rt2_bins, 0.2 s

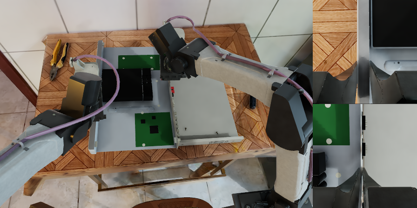R 431 -40 91, 61 0 -79, -2 -100 -2, 3. L 320 201 105, 75 -1 -66, -3 -100 -1, 17. Camera -15 72 704, 48 -9 -87, -10 -99 4

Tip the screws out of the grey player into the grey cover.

0 131 143 122 128 127 129 255 129 142 122 128 128 129 255
